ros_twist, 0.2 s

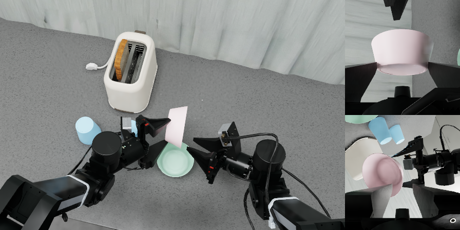R 329 -52 234, 36 92 -16, -79 39 46, 39. L 367 24 209, 63 -73 -25, -35 2 -94, 82. Camera 64 -4 991, 41 2 -91, 9 -100 2

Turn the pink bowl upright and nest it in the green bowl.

right_twist: {linear: {x: 0.023, y: 0.049, z: -0.006}, angular: {x: 0.00, y: 0.00, z: 0.00}}
right_gripper: {position: 0.039}
left_twist: {linear: {x: 0.000, y: 0.002, z: -0.001}, angular: {x: 0.00, y: 0.00, z: 0.00}}
left_gripper: {position: 0.071}
